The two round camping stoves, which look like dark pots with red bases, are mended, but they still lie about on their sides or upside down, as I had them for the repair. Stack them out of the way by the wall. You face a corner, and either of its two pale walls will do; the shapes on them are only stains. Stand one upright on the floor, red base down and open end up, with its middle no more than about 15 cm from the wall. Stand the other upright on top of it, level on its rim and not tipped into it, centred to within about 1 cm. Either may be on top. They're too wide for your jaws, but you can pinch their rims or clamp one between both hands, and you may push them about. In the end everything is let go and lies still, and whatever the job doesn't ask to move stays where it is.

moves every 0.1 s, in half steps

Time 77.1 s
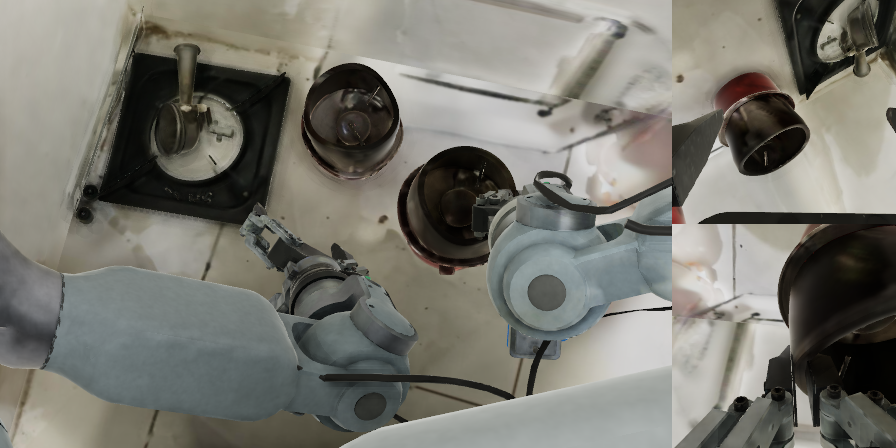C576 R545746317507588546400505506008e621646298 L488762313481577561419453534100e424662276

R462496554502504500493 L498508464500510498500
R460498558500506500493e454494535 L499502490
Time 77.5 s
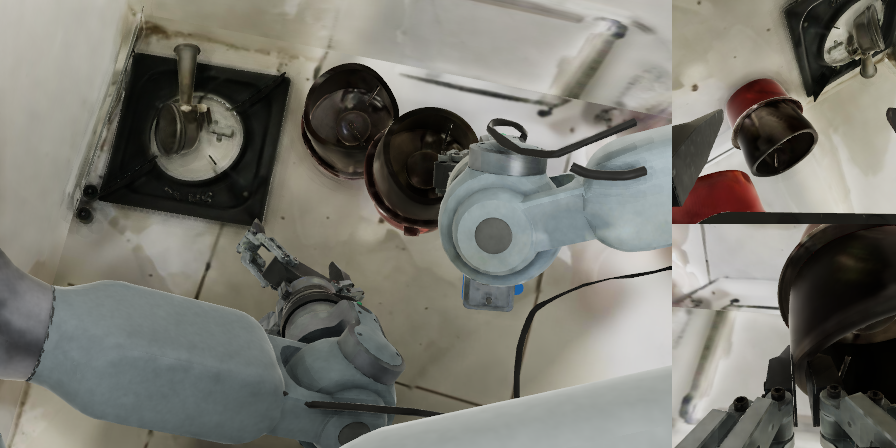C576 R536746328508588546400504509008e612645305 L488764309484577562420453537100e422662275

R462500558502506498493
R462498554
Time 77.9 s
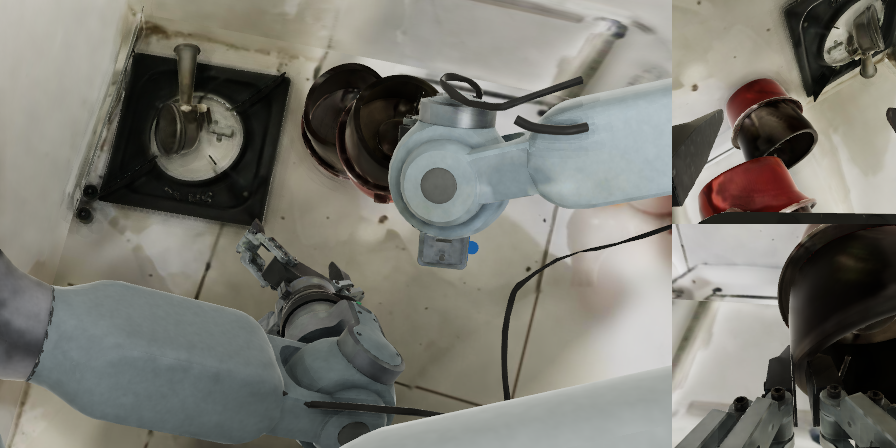C576 R528746337510588546401505512008e604646309 L488764309484577562420453537100e422662275

R464500555502506500493e444478532
R482496540
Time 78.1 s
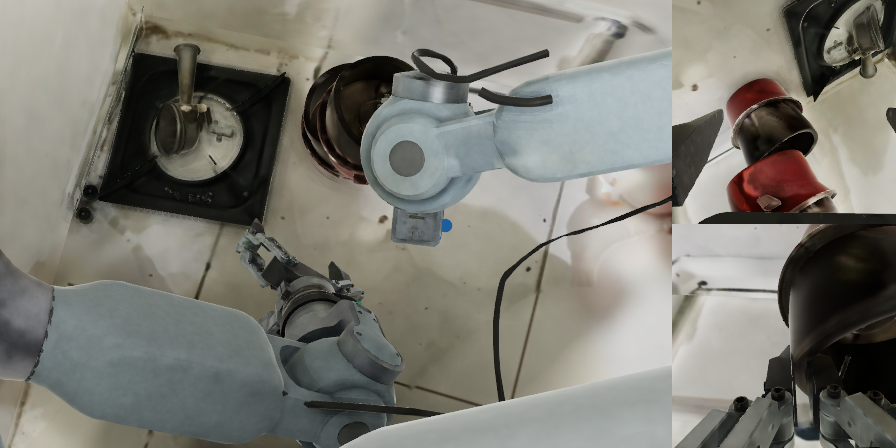C576 R524746341510588546401504513008e599644312 L488764309484577562420453537100e422662275

R491502529500506498493
R485504525500506498493
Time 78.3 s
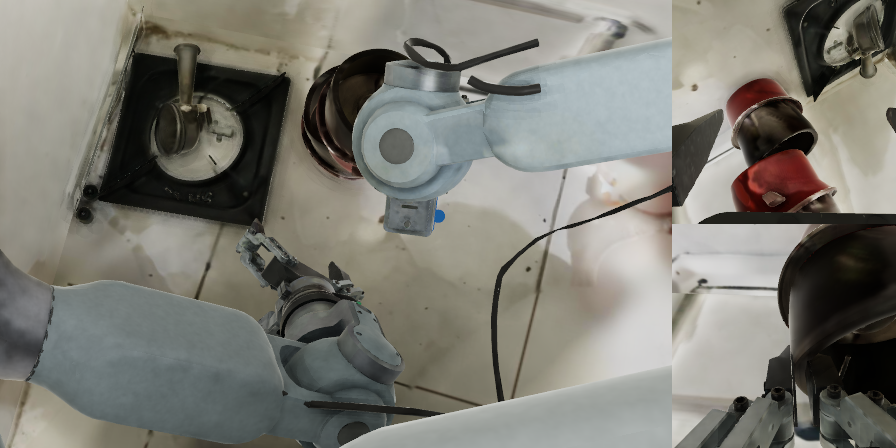C576 R523746343511588546401505515008e596644313 L488763309484577562420453537100e422662275

R481502528e464482516
R490502523500504498493e468476517
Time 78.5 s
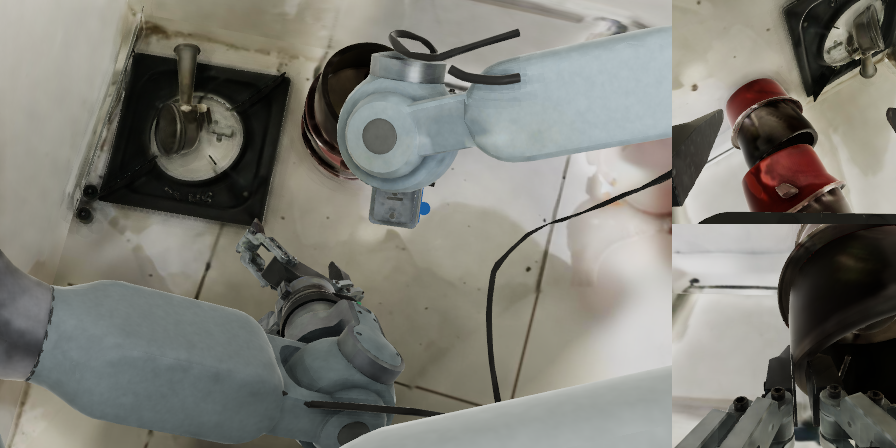C576 R521747345512588546401505516008e593642314 L488763309484577562420453537100e422662275

R493498525
R494500521
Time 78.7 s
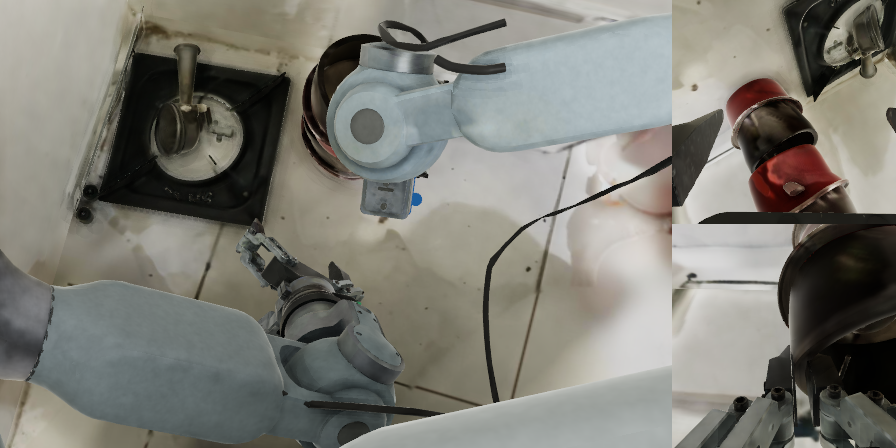C576 R520747347513588546402506516008e591641315 L488763309484577562420453537100e422662275

R494502515500504500493
R490500515e477482510
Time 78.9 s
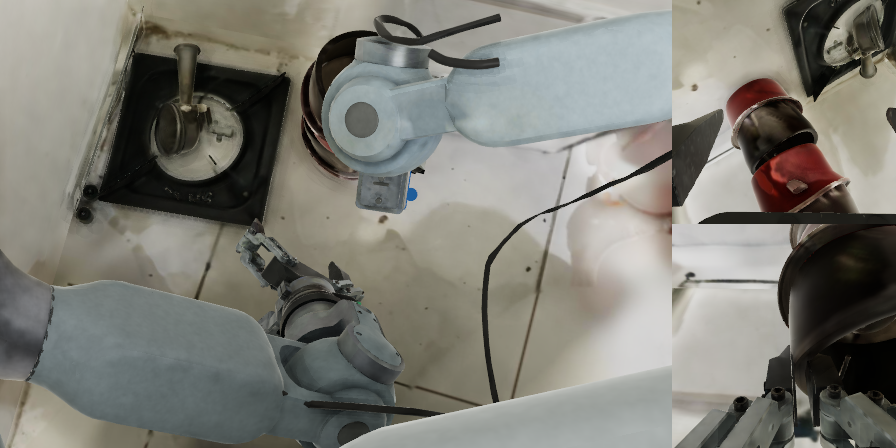C576 R519747348513588545402506518008e590641316 L488763309484577562420453537100e422662275

R490500515e475478511
R496498518
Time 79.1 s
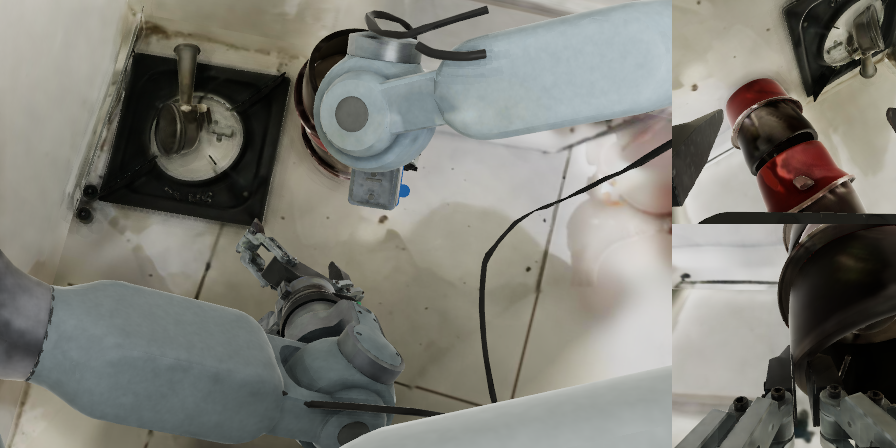C576 R518747349513588545402505517008e588639317 L488763309484577562420453537100e422662275

R503500512
R503500506 Le505494507
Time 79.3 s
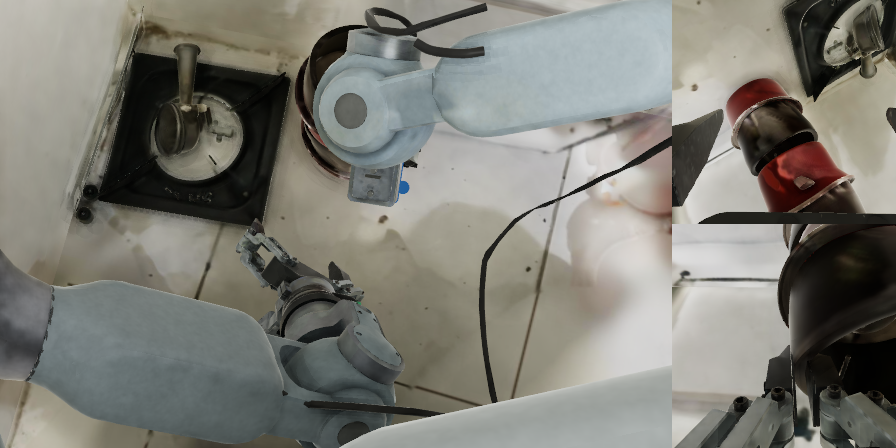C576 R518747350513588546402506518008e587639317 L487763309484577562420453537100e422662275

R502500504 Le505494507
R502500504
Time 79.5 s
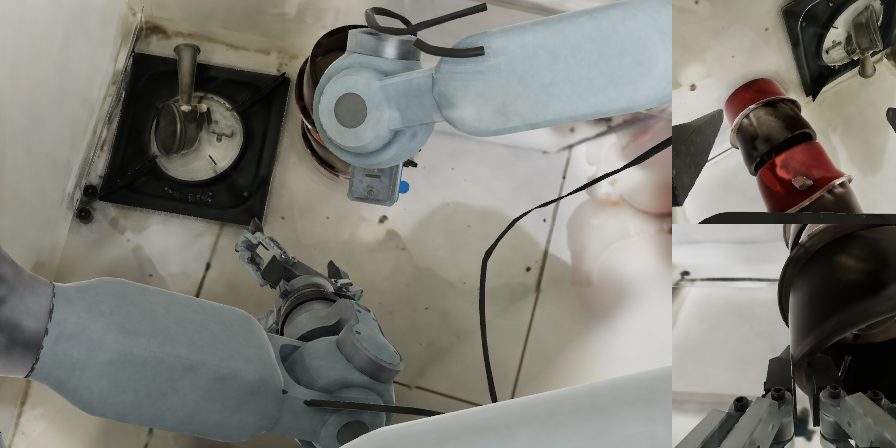C576 R518747350513588546402506518008e587639317 L487763309484577562420453537100e422661276

hold
hold
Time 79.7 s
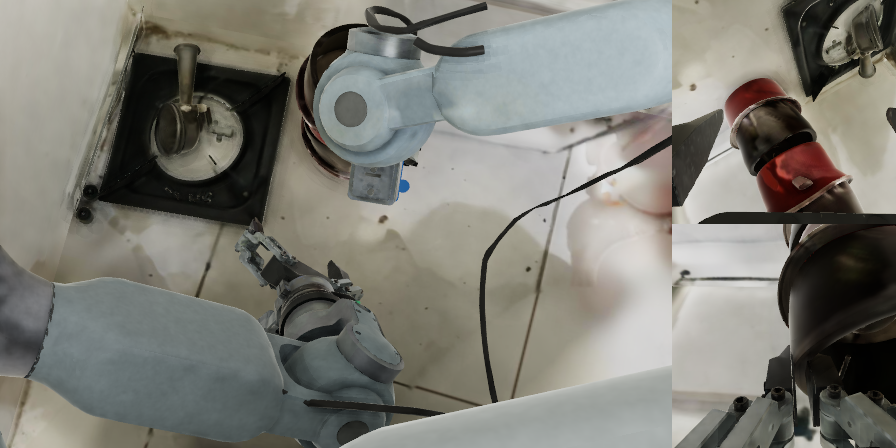C576 R518747350513588546402506518008e587639317 L487763309484577562420453537100e422661276

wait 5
R500506500
R500512502
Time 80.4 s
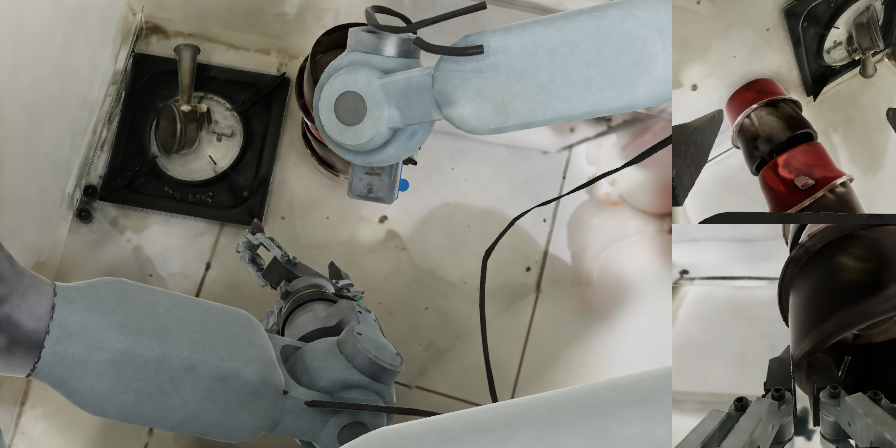C576 R518748350513588546402505518008e587639317 L488763309484577562420453537100e422661276

R502514500
R502516500
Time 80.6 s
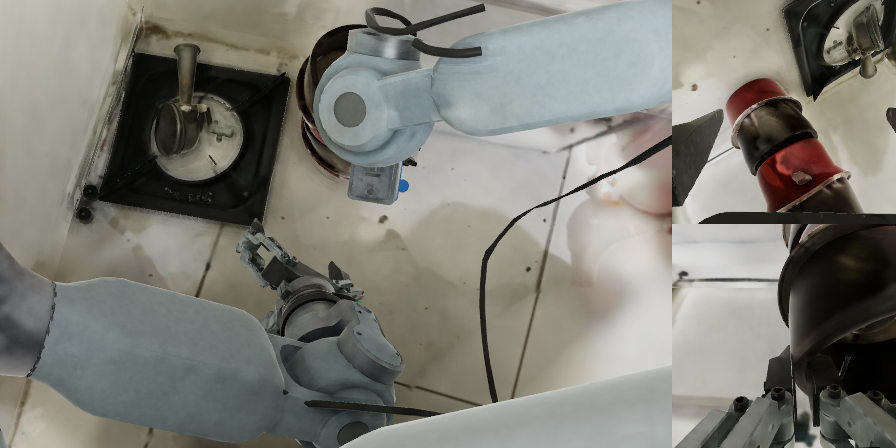C576 R518749350513588546402505518008e587639317 L488763309484577562420453537100e422661276

R502516502e485494505
R502512502e485490507
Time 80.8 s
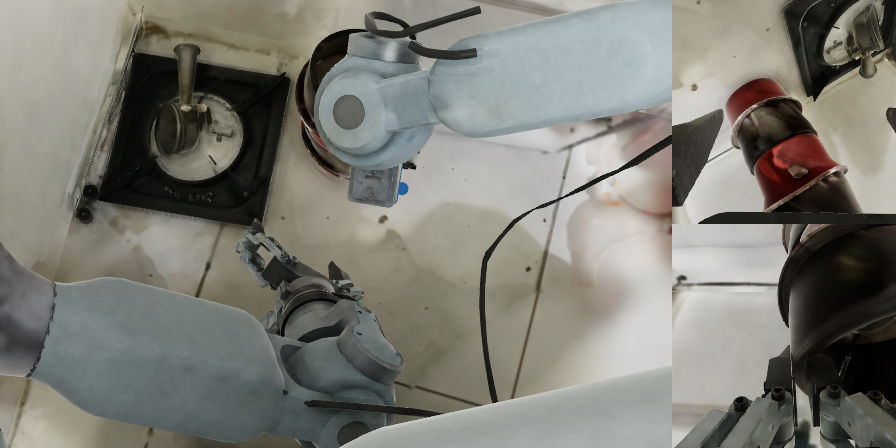C576 R518751350513588545402506518008e586639317 L488763309484577562420453537100e422661276

R502504504
R502504502
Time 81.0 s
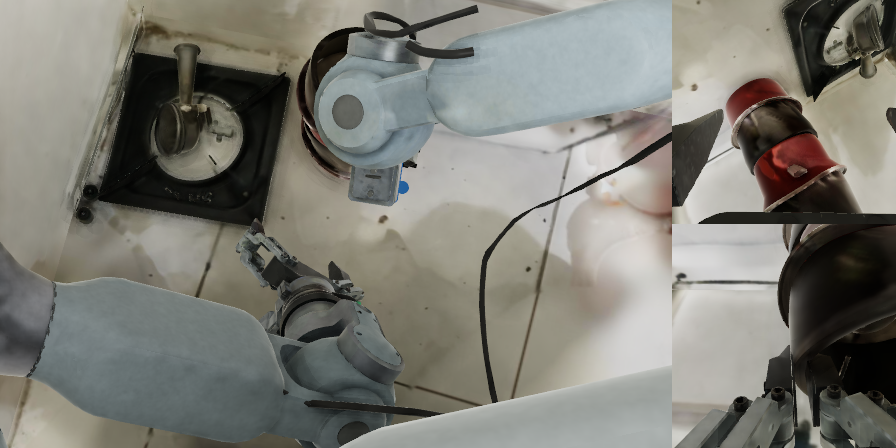C576 R518751351513588546402506518008e585638317 L488763309484577562420453537100e422661276

R500504500
hold
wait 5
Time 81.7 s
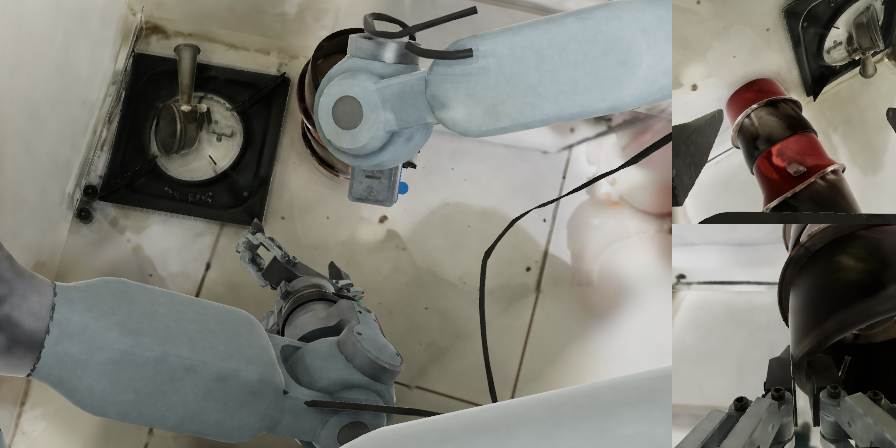C576 R518751351513588546402506518008e585639317 L488763309484577562420453537100e422661276

hold
R500502500
R500504500
R500502500500502500515
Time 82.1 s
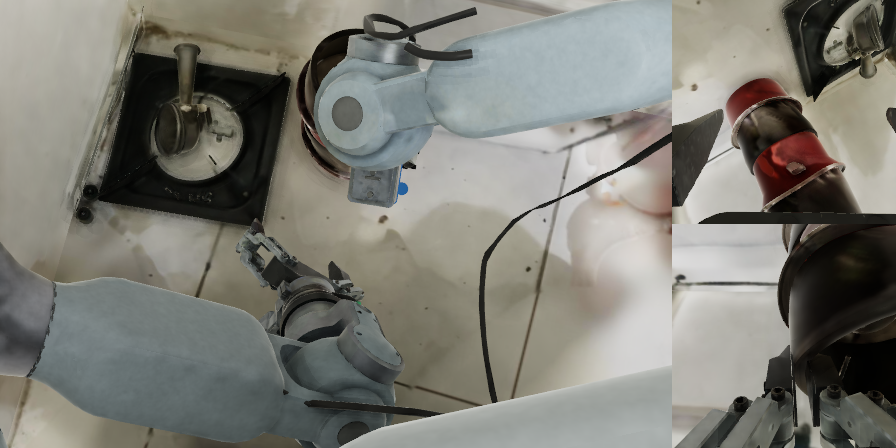C576 R518752351513588546402505518009e585639317 L488763309484577562420453537100e422661276

R500502500500502500515
R502502500500500498512
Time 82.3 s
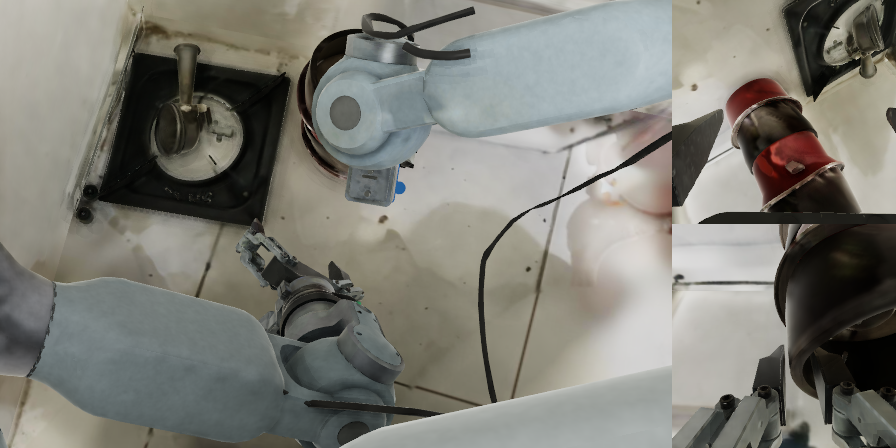C576 R518751351513588546402505519018e585639317 L488763309484577562420453537100e422661276

R504502498
R502502496
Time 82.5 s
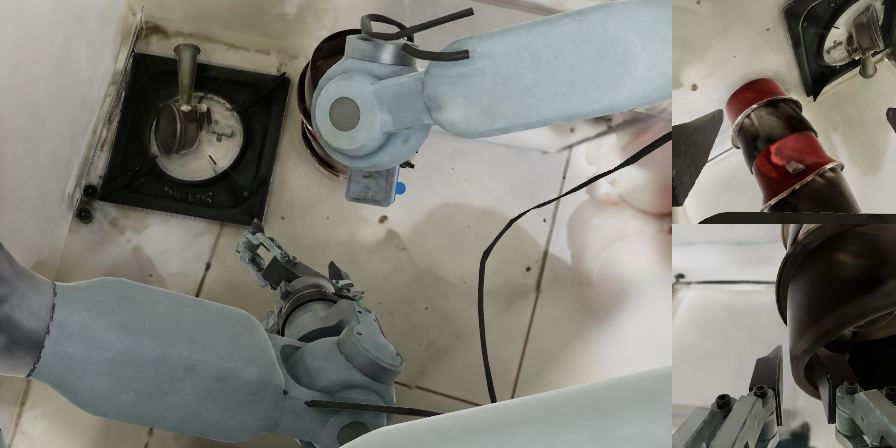C576 R518752351514588546402506519021e584639317 L488763309484577562420453537100e422661276

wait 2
R499482494
R497462490
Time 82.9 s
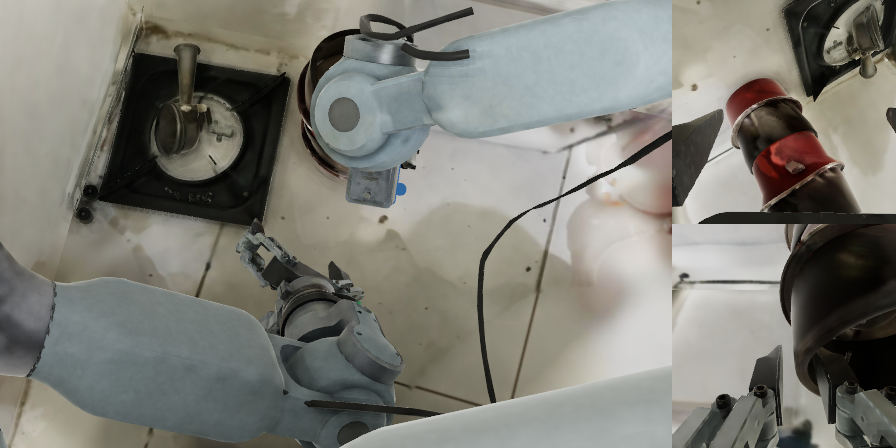C576 R518750350515588546402507519021e585638318 L488763309484577562420453537100e422661276

R502442484
R510436481
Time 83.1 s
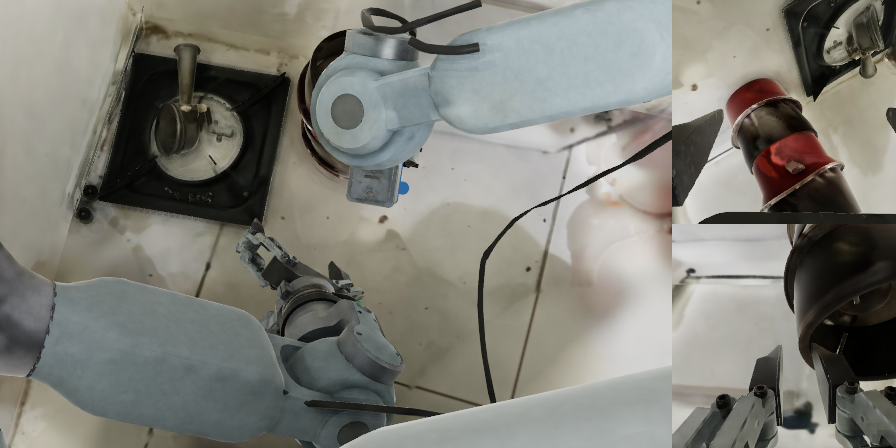C576 R519744349515588546402507519021e587634318 L488763309484577562420453537100e422661276

R533452475498498502500e538450500
R547472475e547456495
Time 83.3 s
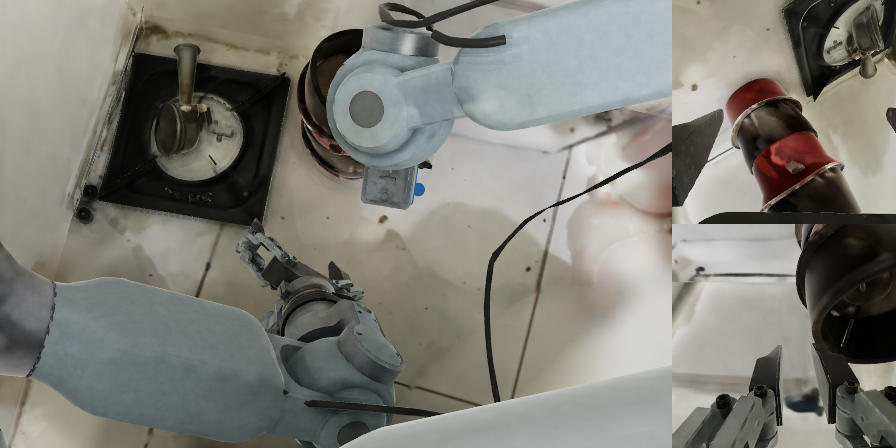C576 R523739346514588545402506518021e591630318 L488763309484577562420453537100e422661276

R550484479
R538492480
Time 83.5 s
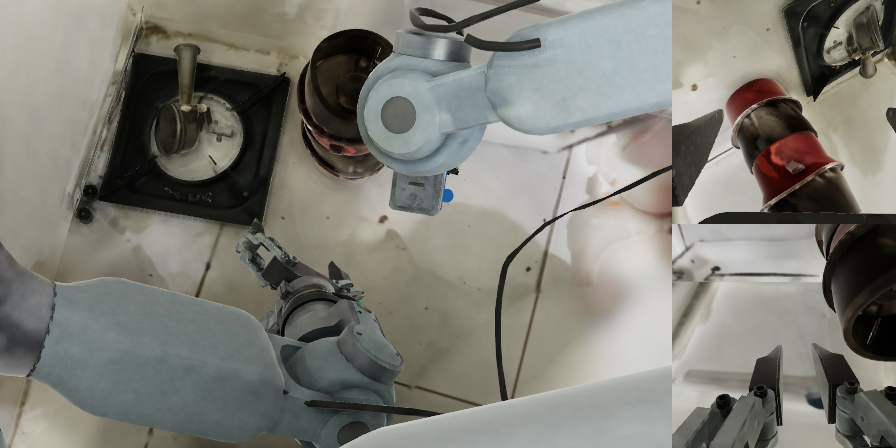C576 R527738345514588545402506518021e594628317 L488763309484577562420453537100e422661276

R532496483498498500500
R530498487
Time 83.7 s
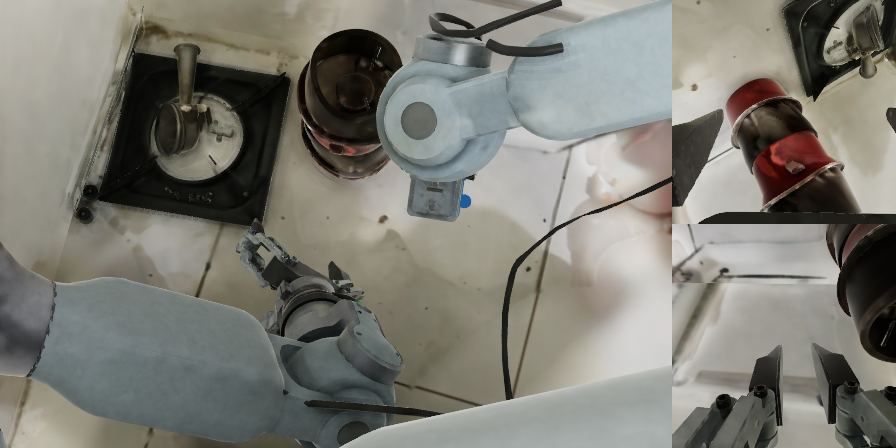C576 R531738343514588544402507518021e598626316 L488763309484577562420453537100e422661276

R523498490e512482497
R519498492e506482499
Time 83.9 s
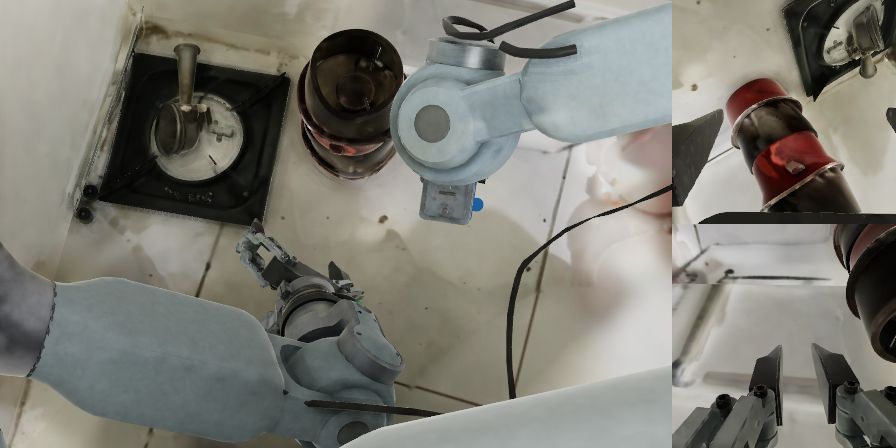C576 R533738342514589544402507517021e599625316 L488763309484577562420453537100e422661276

R517498494
R515498493500500498500
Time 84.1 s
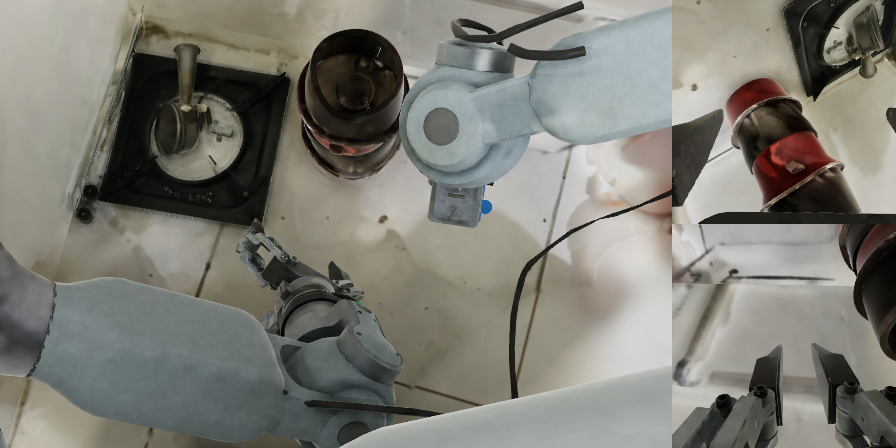C576 R534738342514589544402507517021e600624315 L488763309484577562420453537100e422661276

R515498493
R515498495
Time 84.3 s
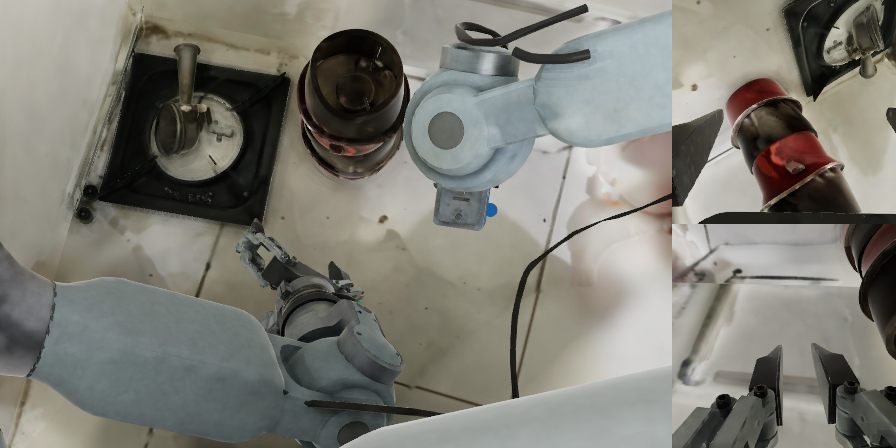C576 R536738341515588544402508517021e601624315 L488763309484577562420453537100e422661276

R513500495
R504498496
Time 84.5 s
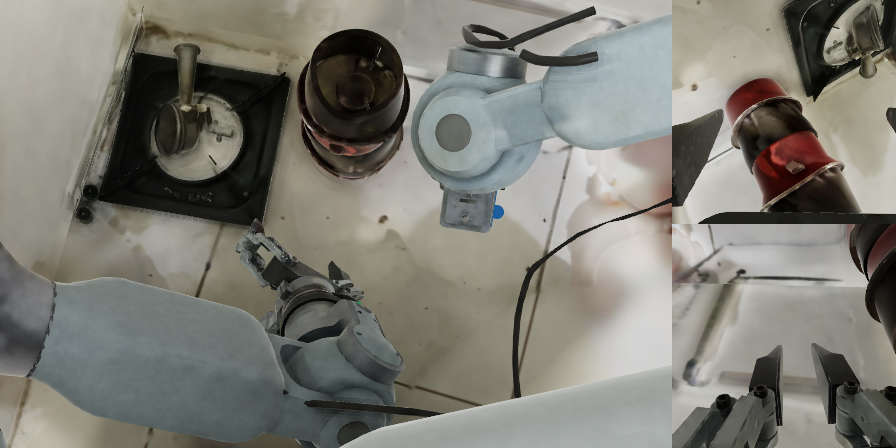C576 R537738341515588544402508517021e602623315 L488763309484577562420453537100e422661276

hold
hold
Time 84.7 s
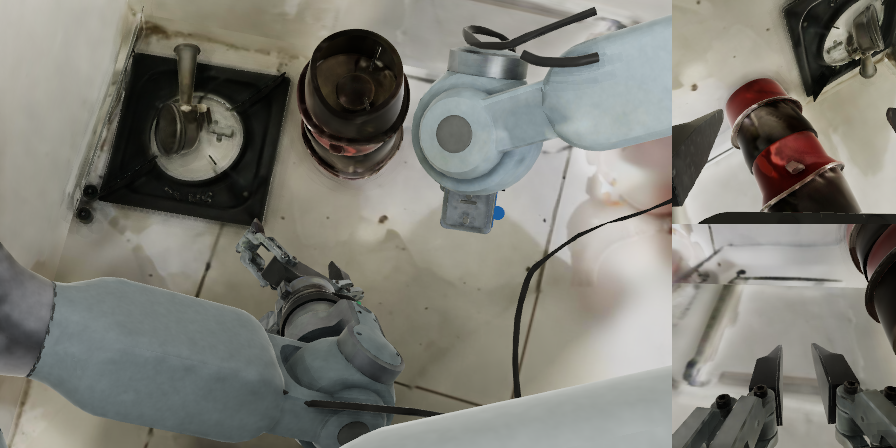C576 R537738340515588544402508517021e602623315 L488763309484577562420453537100e422661276

hold
hold
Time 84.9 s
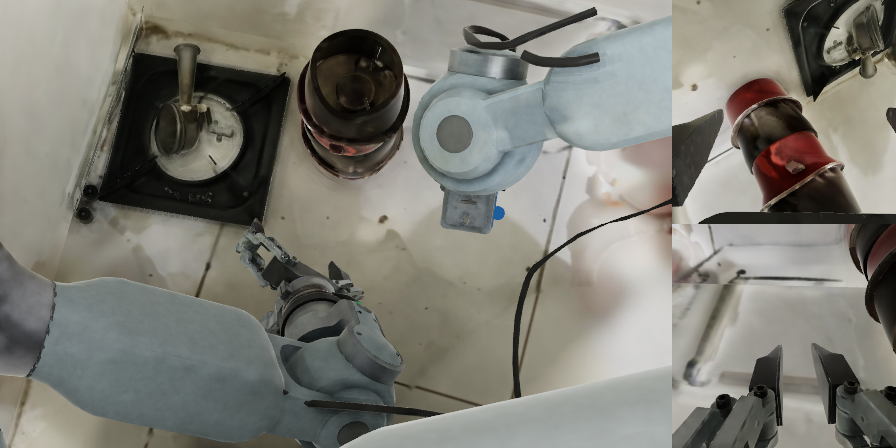C576 R537738340515588544402508517021e602623315 L488763309484577562420453537100e422661276

hold
hold
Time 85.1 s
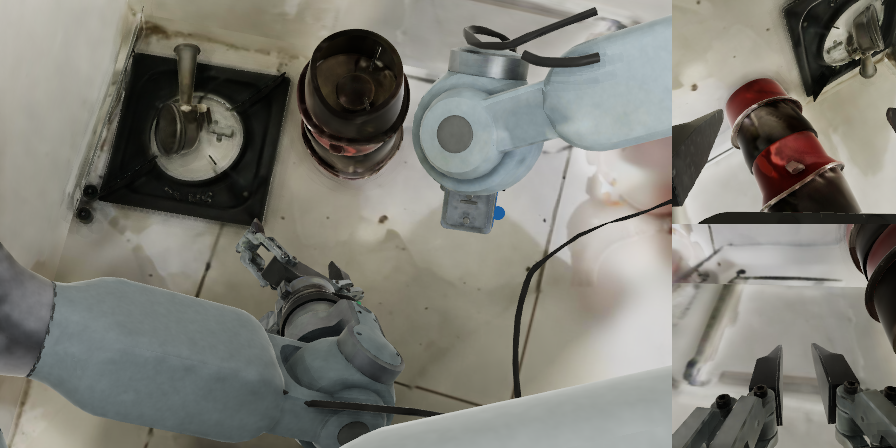C576 R537738340515588544402508517021e602623315 L488763309484577562420453537100e422661276

hold
hold
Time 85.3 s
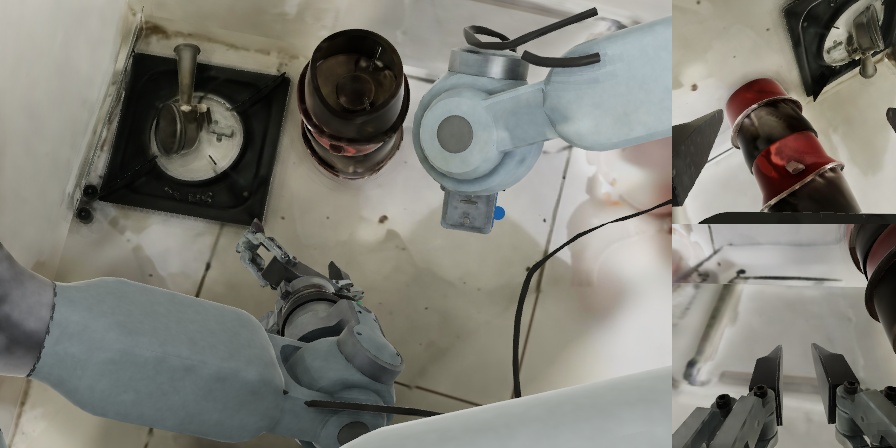C576 R537738340515588544402508517021e602623315 L488763309484577562420453537100e422661276

hold
hold
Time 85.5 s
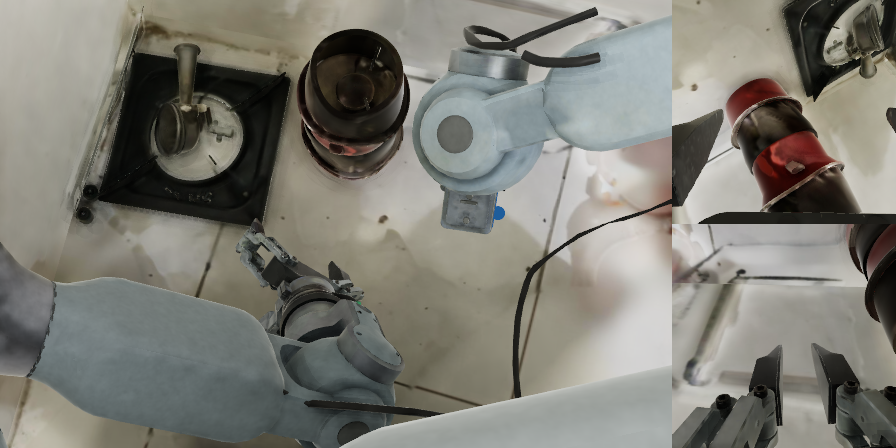C576 R537738340515588544402508517021e602623315 L488763309484577562420453537100e422661276

hold
hold
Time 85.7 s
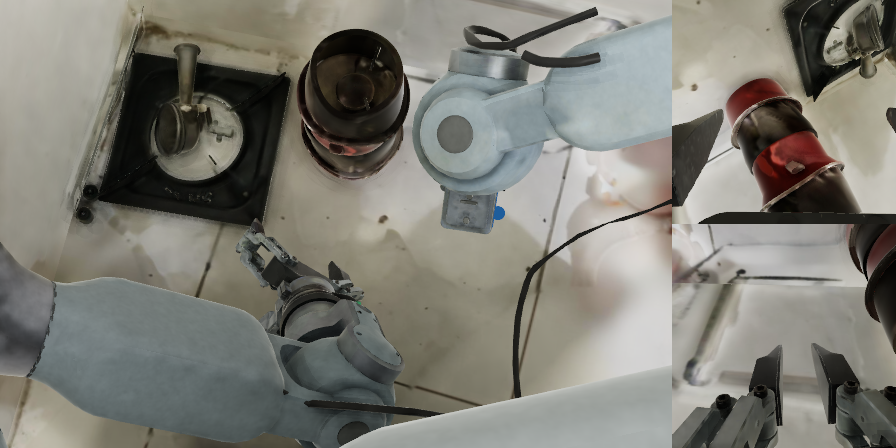C576 R537738340515588544402508517021e602623315 L488763309484577562420453537100e422661276

done
